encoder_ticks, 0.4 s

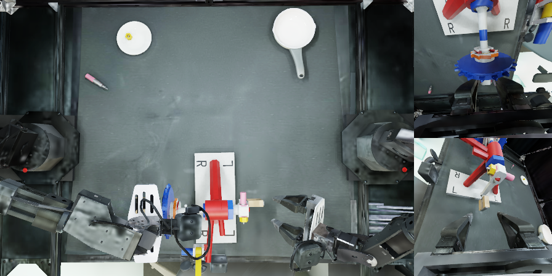R joints 57 -2 48 -72 57 95, -160 -168 102, 27 77 -58, 90 1 43, 60. L joints -24 5 7 -1 78 -25, -153 135 153, 0 2 -100, -100 -1 0, 28. Camera -21 -3 832, 6 1 -100, 0 -100 -1
2698,2026,2593,1232,2698,3133,60,1779,2107,2124,2037,2933,1758,28

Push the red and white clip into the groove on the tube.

2698,2026,2593,1232,2698,3133,62,1786,2120,2109,2038,2935,1764,22
